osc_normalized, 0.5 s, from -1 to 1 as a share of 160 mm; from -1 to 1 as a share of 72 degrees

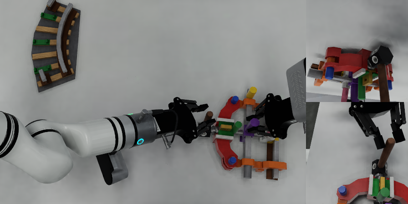R 323 -196 98, -1 52 -86, 100 2 -1, 19. L 333 -91 123, 32 -82 -48, 93 38 -2, 27. Camera 110 14 790, 35 0 -93, 0 -100 0

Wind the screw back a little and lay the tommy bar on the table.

[0.000, 0.000, 0.000, 0.000, 0.000, 0.000, 1.00, 0.014, -0.044, -0.026, 0.000, 0.000, 0.000, 1.00]
